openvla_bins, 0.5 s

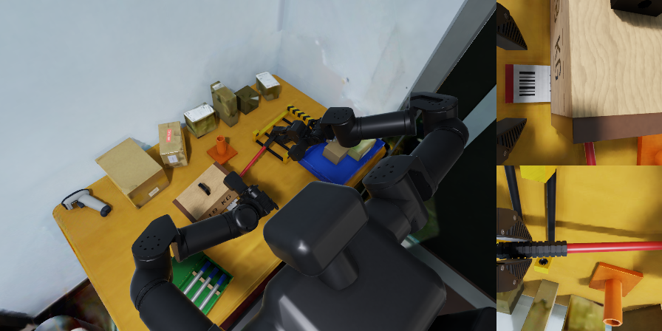R 114 -126 1172, -54 0 84, -65 -64 -41, 23. L -32 161 1056, -26 31 91, 70 -59 40, 85. Camera 1002, 0 -56 -83

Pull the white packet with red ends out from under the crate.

128 128 128 128 128 128 0 125 132 140 128 128 128 201
